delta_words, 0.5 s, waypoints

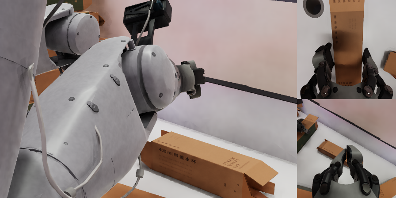R 64 231 740, 37 26 89, 91 -30 -29, 0. L -88 393 989, 25 86 44, 87 0 -49, 68. Camera 452, 0 34 94, 100 0 0

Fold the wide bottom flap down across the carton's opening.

R left 10 away 2 tipaway 2 ccw 3 tipright 3 L left 1 up 56 ccw 2 tipright 2 close 5
